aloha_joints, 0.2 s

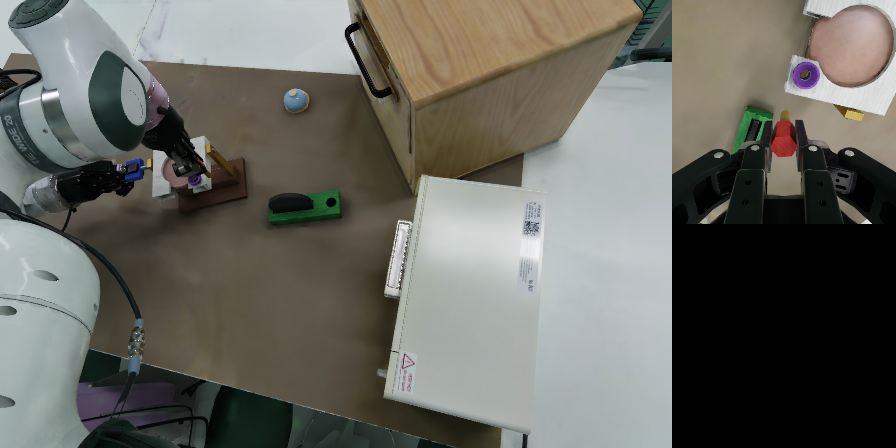R joints 22 10 2 -97 2 107 -101, 554 -124 227, -1 3 -100, 81 58 1, 21. L joints -17 17 3 -134 -120 102 63, 558 80 145, 38 -93 2, 1 3 100, 15. Camera 296 -560 810, 29 24 -93, 21 -96 -18
[-0.299, 0.293, 0.060, -2.347, -2.095, 1.788, 1.102, 0.18, 0.380, 0.178, 0.027, -1.695, 0.027, 1.864, -1.764, 0.23]

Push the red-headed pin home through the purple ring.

[-0.299, 0.293, 0.060, -2.347, -2.095, 1.788, 1.102, 0.00, 0.402, 0.240, 0.045, -1.583, 0.002, 1.783, -1.741, 0.00]
